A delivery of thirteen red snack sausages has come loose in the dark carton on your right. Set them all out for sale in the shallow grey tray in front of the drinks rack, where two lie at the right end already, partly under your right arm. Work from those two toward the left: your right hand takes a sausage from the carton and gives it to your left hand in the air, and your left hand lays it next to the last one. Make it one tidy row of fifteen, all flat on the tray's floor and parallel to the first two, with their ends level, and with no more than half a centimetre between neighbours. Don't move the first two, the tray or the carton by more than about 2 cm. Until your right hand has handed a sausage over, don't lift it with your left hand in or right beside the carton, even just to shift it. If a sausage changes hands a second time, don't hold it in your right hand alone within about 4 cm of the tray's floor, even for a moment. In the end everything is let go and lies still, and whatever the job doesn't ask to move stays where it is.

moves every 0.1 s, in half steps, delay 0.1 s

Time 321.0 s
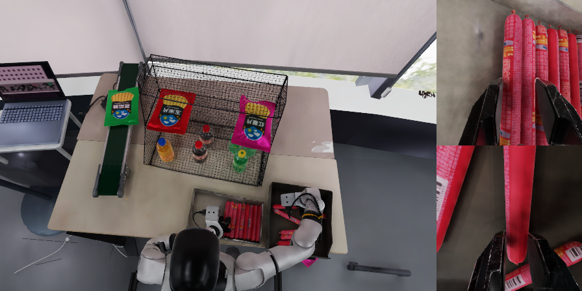C564 R589777313509600501503499600016e569715271 L513774302543570557588455488028e448755272

R510444496512498499490 L497466514504506492500e490494508
R510426504526500499490 L499458514505510484500e478492507
R500418510536500502490 L499450512509516474510
R489422515538498504490 L500446506511520469510
R487448515526498505490 L502462502507514478506
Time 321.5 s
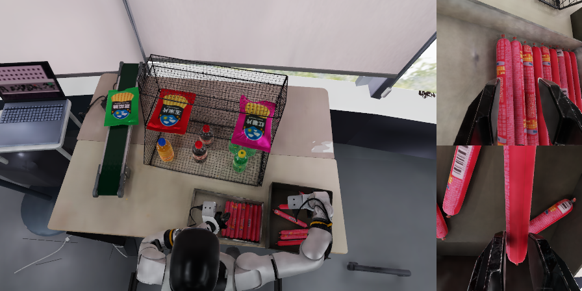C564 R594763310513598513503487599016e572707263 L512766306553563557583448480035e445754274

R487476515514498505490 L506478498501508486500
R489494513506498506490 L506492498500504494500
R494496508 L502496500
R496496506
R496496506
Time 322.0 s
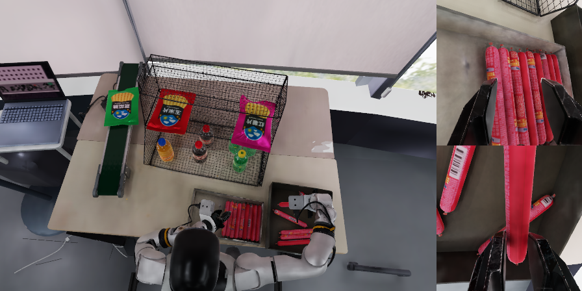C564 R592759311511597520503480598016e572704259 L512763306560557556578442475038e441752274

R498496504
hold
hold
hold
hold
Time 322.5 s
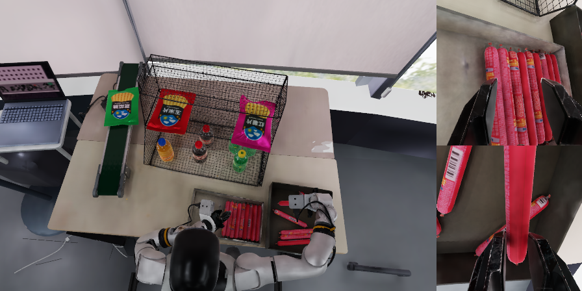C564 R592759312510597521503478598016e572703259 L512763306561557555577442475038e441752274

R488496501504490498490 L500496500502500498500
R476492501508482498490 L500492502502502494500
R454486504514468497490 L498488504504504490500
R442482507518462497490 L498486504505506488500
R434482507520458497490 L500486502505506486500
R428486507520456495490 L502484502505506484500
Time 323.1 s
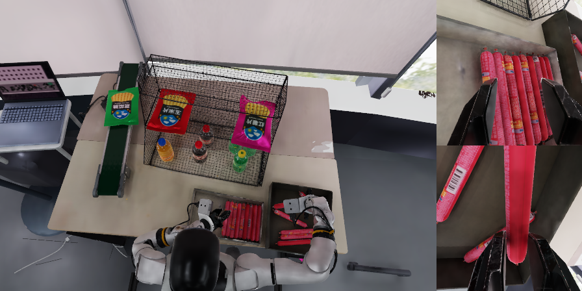C564 R585756313506595532486469594016e572699255 L512761306566552555573438471038e438752274

R424488507520456495490 L502484502505504484500
R422488508520456495490 L504484502507506486500
R422490506520456495490 L504486502507506486500
R422490506520456495490 L504488504507504486500
R420492504520456495490 L506490504507504486500
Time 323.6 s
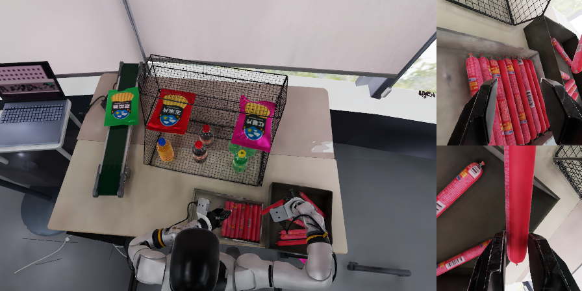C564 R568753314495588547457456579016e570693250 L513757306574541553563431465038e435751272

R420494504520458495490 L506492504507504486500
R422494504520458495490 L508492504507504488500
R424494505520458495490 L508494502507504488500
R426496505522458495490 L510494502507504488500
R426496507522458495490 L512496497507506486500
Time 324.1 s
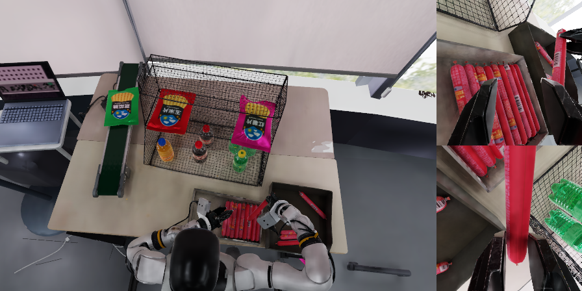C564 R551751315480581556436446555016e569692249 L515755306580530551554427458038e434751270

R426498505522456495490 L514498497507506486500
R434498505522458495490 L516498495507506488500
R456498504516470495490 L512500497506502492500
R462500504514474495490 L510500498504502492500
R464502504514476495490 L510500496504502492500
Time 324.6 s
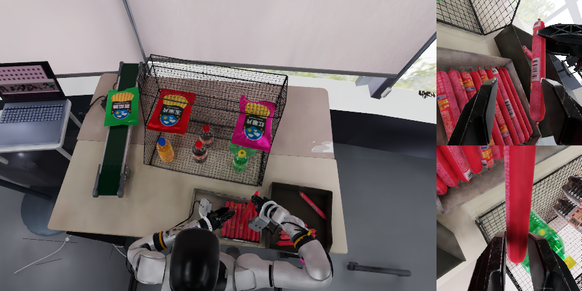C564 R538751316466573559423442528016e570694251 L518754305585520549545424453038e435752269

R464500504514476495490 L512502495504504492500
R474500501512480497490 L510502498504502494500
R478502501510482498490 L504502498
R480502501508482498490
R478504501508482498490
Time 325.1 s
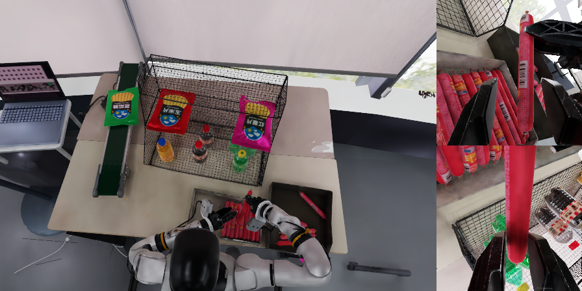C564 R532751317459569559420442512016e571697253 L520754305586515548541423450038e436753268

R480504499508484498490
R480504501510484498490
R484502501508486498490
R490502498504490498490
R494502496502494498490
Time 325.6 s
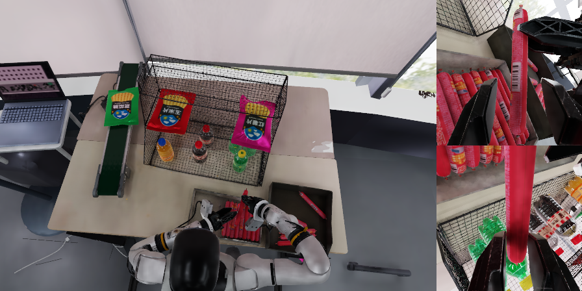C564 R529752317453566558419442501016e572699255 L520754305586515548541423450038e436753268

hold
hold
hold
hold
hold
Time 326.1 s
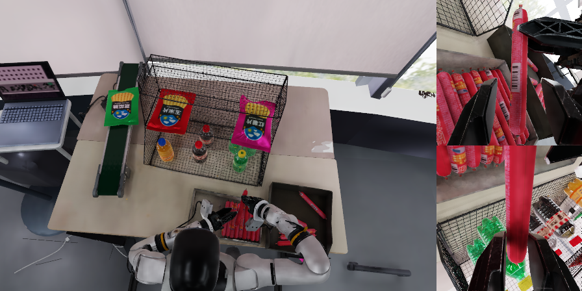C564 R529752317453566558418443499016e572699255 L520754305586515548541423450038e436753267

L512502505504498498500
L525504511508494496500
L533508517510492494500
L535508520512490493500
L529508519508492498490
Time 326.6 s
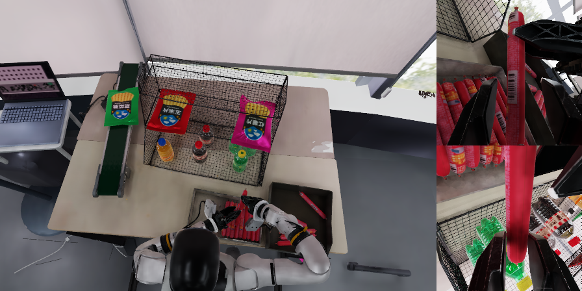C564 R528752317453566558418443499016e572699255 L524754307585509552539424448038e441755267

L525506517504496500490
L514504509502500502476
L508500506502500500480
L502498502500500500490
L502498502500500500494
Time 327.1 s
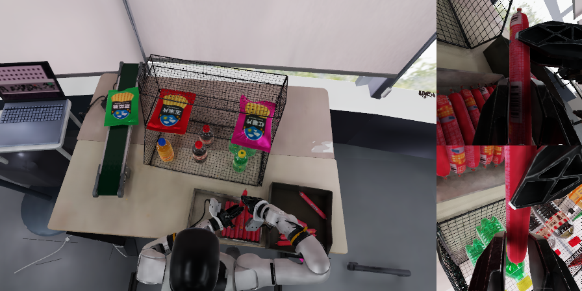C564 R528752317453566558418443499016e572699255 L528755309584507554540425448016e446756268

L502498500500500500494
L502498500500500500494
R500500500500500500514
R500500500500500500509
R500500500500500500505
hold
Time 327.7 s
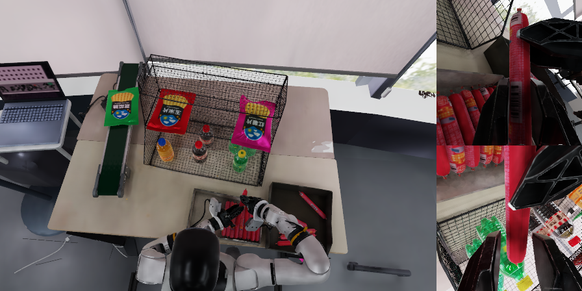C564 R528752317453566558418443499025e572699254 L528755309584507554541425448015e446756268

hold
hold
R512490489498504502512
R521478479496506504512
R529480479486518511506 L492502500498500504490
R527488483481528517500 L484504501496498508490
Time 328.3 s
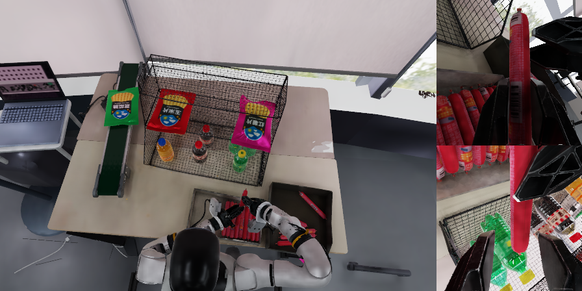C564 R531750315454567559418443502035e570695252 L528756309584508554541425448015e445756268

R531496485477534521500 L468508501491494516504
R541498488477538521500 L454510504487490523500
R543500488477536521500 L446514500485488529490
R547500488477538521500 L444516499483486531490
R551502486477538521500 L446518498481486531504
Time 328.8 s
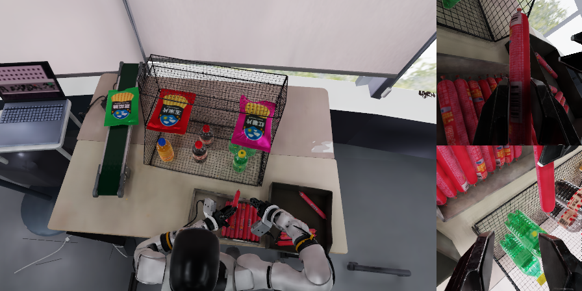C564 R539749311459571558430435530036e568690248 L520758309578525557555429456015e440754269

R553504486477538519500 L448520498481486533500
R555506485477538519500 L454522498481486533490
R557508483477538519500 L458524496483486533490
R561510483477538519500 L462526496483486533504
R563510483477538519500 L466528496483486533500
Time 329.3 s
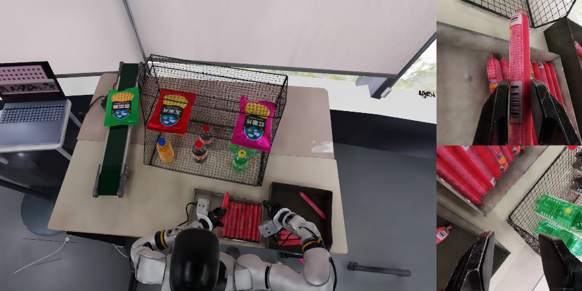C564 R550750308464575555451435558036e567688247 L510763308562551560575441471015e438753271

R565510483477538519500 L472528493481486533490
R563510483477538519500 L476530493482484535490
R563512483479538519500 L485538489485488527504
R563512483479538519500 L491550488489492519500
R563514483479538517500 L496550492494496510490
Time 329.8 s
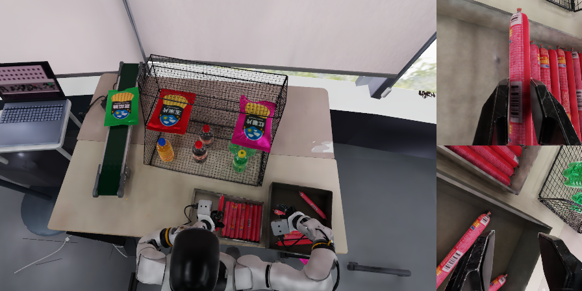C564 R563754304468580550478442579036e567689248 L506769306545569557588456484015e443753274

R565512485479540517500 L500540498500496506490
R565512485479540517500 L502532498500498502504
R565512485479540517500 L502526498
R563512483481538517500 L498518500500498502490
R561512485481538515500 L496510502
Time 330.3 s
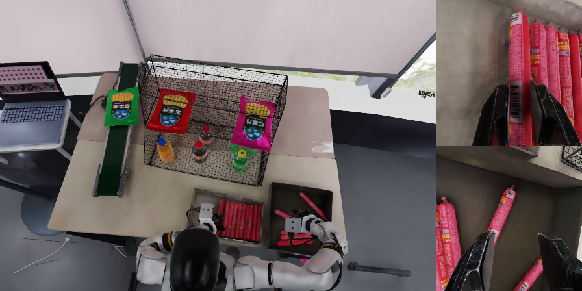C564 R575758300469585543508457590036e570694250 L507776305542571556590458486015e443755271

R544506490488526509500 L498506502500498502504
R540504492488524507500 L498504500
R538506488486524507500 L496504500500498500490
R540508490488526509500 L494504502
R532504491492518504500 L496502502500498502504
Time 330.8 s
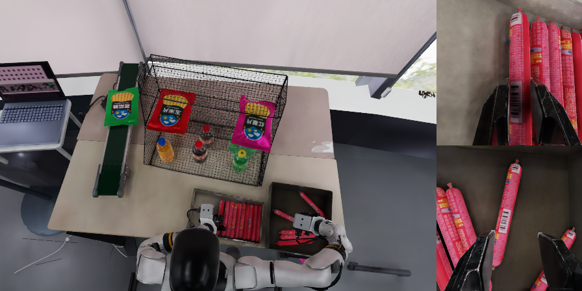C564 R582761298468587539527469591036e572699252 L507776304542571557590458486015e443755270

R528502493492516504500 L496504502
R526502493492516502500 L496504502500500502490
R528502493492516504500
R528502493492516502500 L498502500500500500504
R528502493492516502500
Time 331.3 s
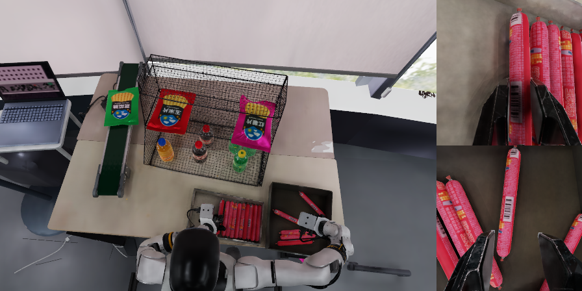C564 R586763296468587536537477590036e573703253 L507776305542571557590458486015e443755270

R526502493492516502500 L498502500500500502490
R520498495496512500500
R514494497500508498500 L498502500500500502504
R512494497
R512494497 L500500500500500500490
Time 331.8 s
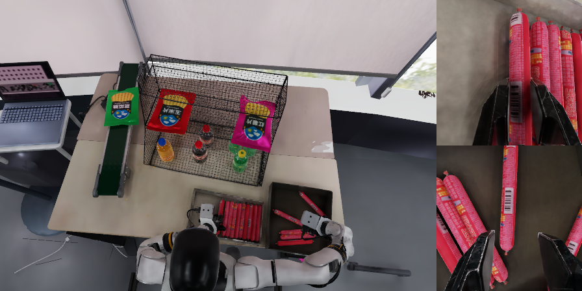C564 R588764296468588535543481588036e573704253 L507776305542571557590458486015e443755270

R512494497
R508496496 L500500500500500500504
R506498498
L500500500500500500490
hold
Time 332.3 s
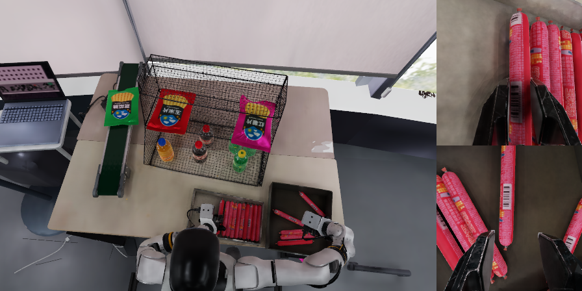C564 R589763296469588535544480587036e573704253 L507776305542571557590458486015e443755270

L500500500500500500504
hold
R500508500494498500494 L498498498500500500506
R500518500488498501494 L498494496
R500538502474498501500 L500494496500498500514
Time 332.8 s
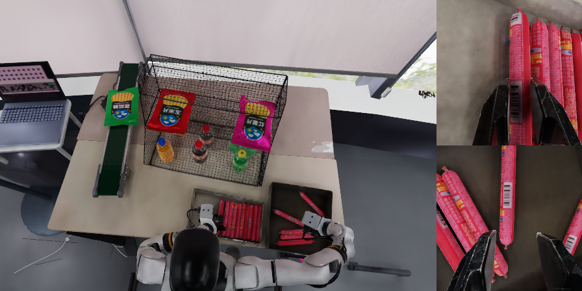C564 R589764295469589534544482588032e573705254 L507776305542571557590458486015e443755270

R500554500462498502500 L502494496500500500505
R500554500466498500500 L502496496
R504546496476500497500 L502496496
R500534496488500497500 L506492496
R496526502496498496500 L508488496
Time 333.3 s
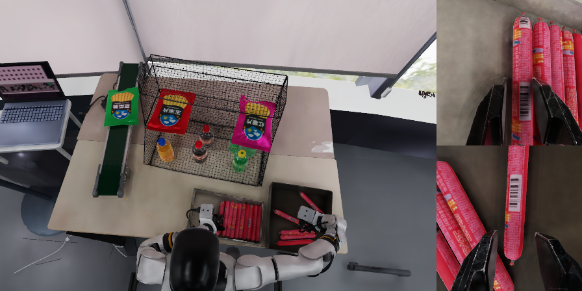C564 R588775296467593516543500590031e573714260 L506776304540571557591460487021e444755270

R496514502498498498491 L514486495500502498507
R494510500498498500491 L520486495500502496507
R498504500498498500481 L520488495
R498502500498498498485 L516494495
R500502500498498498492 L510492496
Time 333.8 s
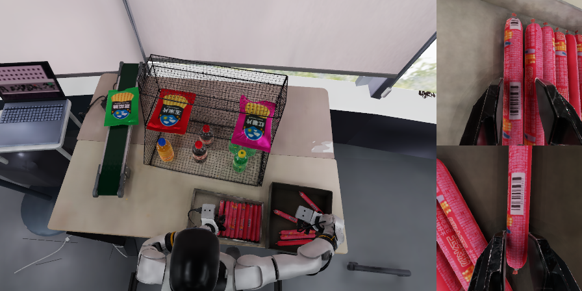C564 R588777296468593515543501590016e572715261 L508775304539572558591461487027e446755271

R498502500498498500492 L510490498
R500484500502498500492 L504482504
R500466502 L502474510
R500442502516498499490 L503462512501506488500
R500428506526500499490 L502452510505510480500e480492505
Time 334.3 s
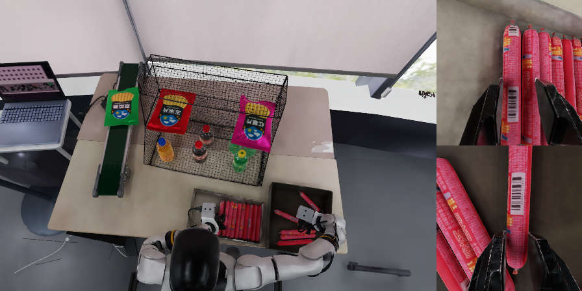C564 R588773296469594515543500590016e573712259 L508772305540571558591461486027e445755272

R495418512536500500490 L502446502507516470511e464492496
R489418519540498502490 L504442498510520463511
R489446515528498503490 L506458496507514474506
R491474514516498503490 L510472496503508484500
R492494508506500504490 L510486498500504492500
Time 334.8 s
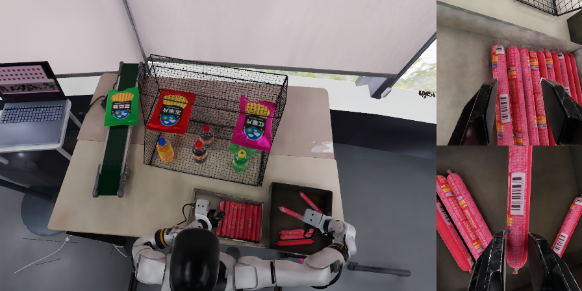C564 R589759296470590533543482589016e572701253 L507764307555561557582448476038e439752272

R498496504 L506490498500504494500
R500496504 L506492498
R500496504 L506492498
R500496502 L504494498
L502496500
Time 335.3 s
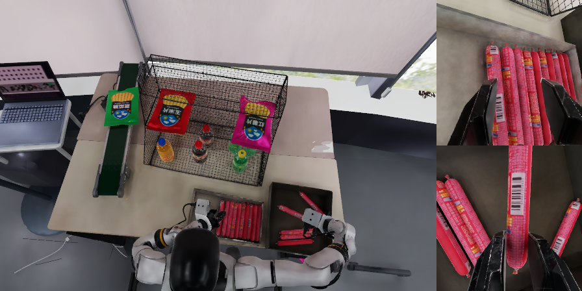C564 R588759297469589534543481588016e572701253 L507763306557560556580446475038e438752272

hold
hold
hold
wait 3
R492498504504490498490 L500496500502500498500
R482494507508480496490 L502492502502502494500
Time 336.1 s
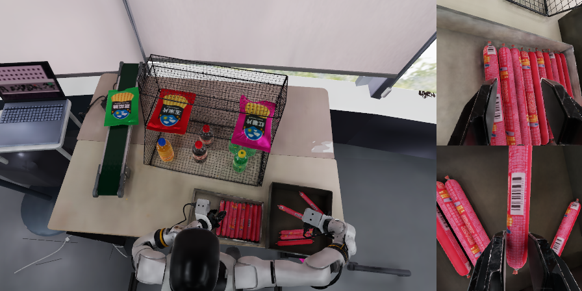C564 R588758297469588535543480588016e572701252 L508763306558559556580445475038e438752272

R468490509512468493490 L502488504504504490500
R459490512514462493490 L502486504505504486500
R453488514516458491490 L504486502505506484500
R451488516516458491490 L506484502507506484500
R447488516516456491490 L506486504507506486500
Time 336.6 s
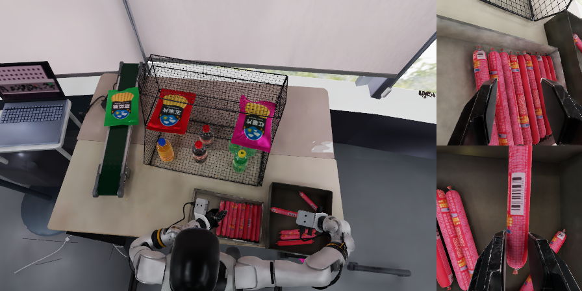C564 R581756300465586537520469593016e572700252 L509760306566552555573439470038e436752271

R445490519516456491490 L508486502507506486500
R443490519518456491490 L508488502507506486500
R443492519518458491490 L508492504507504486500
R441492519516458491490 L510494504507504486500
R441492521516456491490 L510492504507504486500
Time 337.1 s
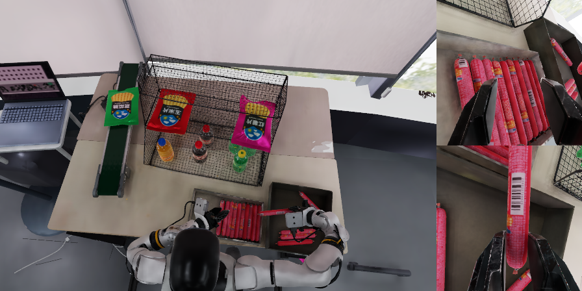C564 R569753304458583536490456589016e572699253 L511757306575540553563432463038e434751269

R441494521518456491490 L512494501505504486500
R439496521518456491490 L514496499505506486500
R439496521518456491490 L516498497505506486500
R437494523518456491490 L518498495507506486500
R439494521518456491490 L520498495507506486500
